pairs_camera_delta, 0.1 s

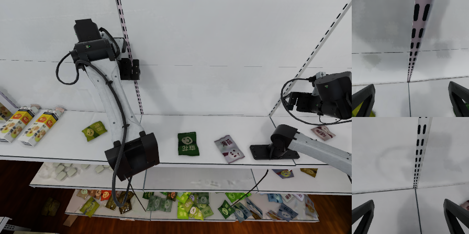R 482 -67 614, 6 -25 97, 100 8 -4, 98. L -190 -168 582, 8 -17 98, 100 2 -8, 98. Camera 617, 2 -67 -74

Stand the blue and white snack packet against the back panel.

R: position x=+2 y=+4 z=+13 rotation rx=-1.7 ry=+5.7 rz=+4.6 | L: position x=+18 y=+18 z=+10 rotation rx=-7.6 ry=+0.2 rz=-4.0
